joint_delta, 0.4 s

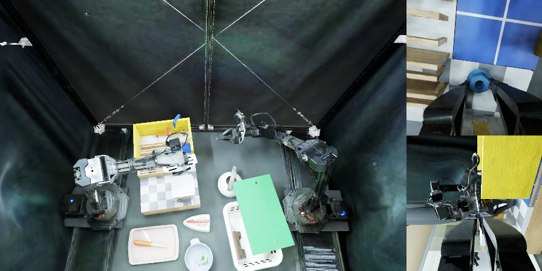R joints -59 20 23 106 75 -47, 279 -55 219, -17 99 1, 2 2 -100, 0. L joints 21 11 12 11 68 -94, 163 121 108, 16 7 -98, 33 -94 -2, 25. Camera -218 11 1244, 44 0 -90, 2 -100 0

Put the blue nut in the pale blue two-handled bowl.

L500466432492585520475
